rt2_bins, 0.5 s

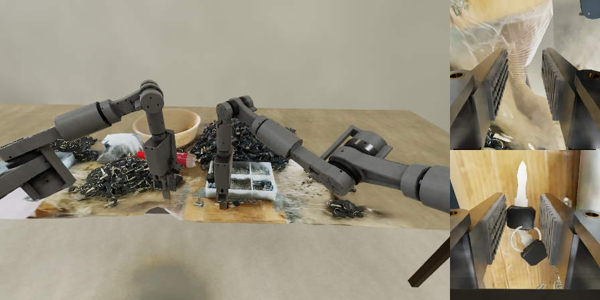R 554 4 35, 1 0 -100, 99 -14 1, 25. L 548 176 89, 1 0 -100, -96 27 -1, 26. Base. Camera 55 -1 574, 83 0 -55, 1 -100 0

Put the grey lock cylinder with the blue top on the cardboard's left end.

0 129 132 117 128 128 128 255 126 138 131 129 127 129 166 128 128 128
